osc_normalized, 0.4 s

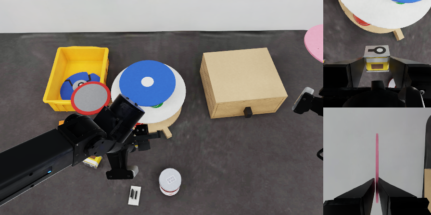R 364 -393 308, 97 -26 -1, -1 0 -100, 4. L 275 69 123, 38 -22 -90, 0 -97 24, 39. Camera 6 -3 734, 51 0 -86, -1 -100 -1

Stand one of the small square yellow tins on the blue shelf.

[0.000, 0.000, 0.000, 0.000, 0.000, 0.000, 1.00, 0.094, 0.071, 0.177, 0.005, -0.422, -0.094, 1.00]
